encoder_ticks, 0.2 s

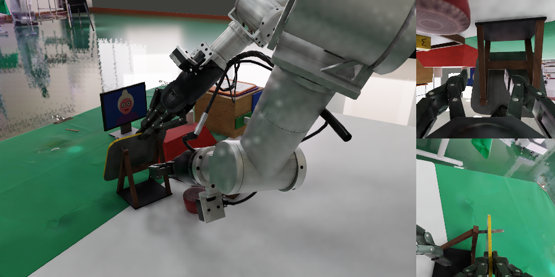R joints 50 -10 -157 65 4 -47 81, 468 232 159, 54 45 -71, 84 -27 47, 5. L joints -20 -45 152 -54 -38 -42 80, 412 226 89, 81 -42 -41, 46 89 0, 57. Camera -96 820 501, 50 -76 -40, -84 -55 0
2619,1938,256,2783,2090,1512,2973,5,1821,1539,3777,1438,1619,1573,2960,57

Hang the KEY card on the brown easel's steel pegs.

2621,1937,256,2781,2089,1512,2971,0,1821,1539,3777,1438,1619,1573,2960,58
